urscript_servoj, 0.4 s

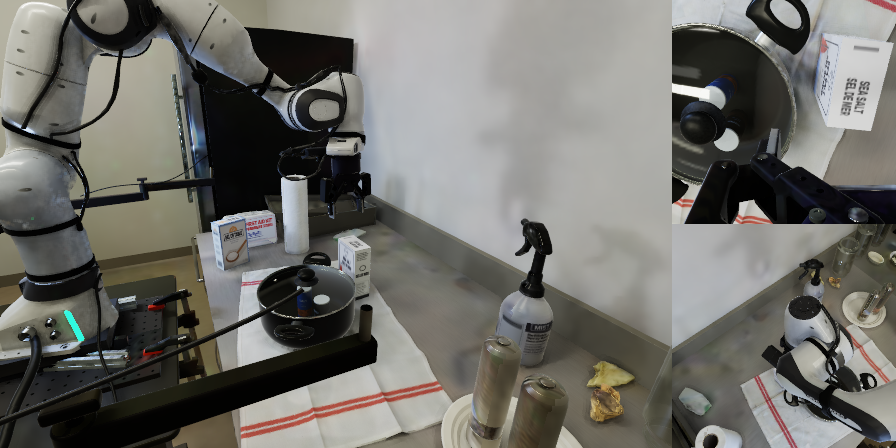R joints 2 19 -5 -105 -1 126 80, 634 -32 260, 0 -3 -100, 99 14 0, 84. Camera 258 -797 564, 38 85 -36, 91 -41 0
servoj([0.0396, 0.3398, -0.0879, -1.8370, -0.0227, 2.1922, 1.3945])
rq_move(15)

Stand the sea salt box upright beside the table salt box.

servoj([0.0389, 0.4629, -0.0755, -1.7326, 0.0134, 2.2046, 1.4555])
rq_move(14)
